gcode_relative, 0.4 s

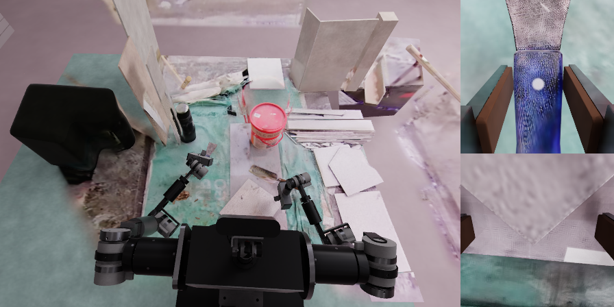R 413 -249 27, 0 0 -100, 99 15 0, 74. L 676 238 92, 55 -16 -82, -28 -96 0, 30. Camera -108 30 1496, 51 3 -86, 4 -100 -1

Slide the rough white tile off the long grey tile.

T1 G91 G1 X-2.2 Y32.1 Z-2.7 A0.0 B0.1 C0.6 S74.0
T2 G91 G1 X0.0 Y0.0 Z0.0 A0.0 B0.0 C0.0 S0.0
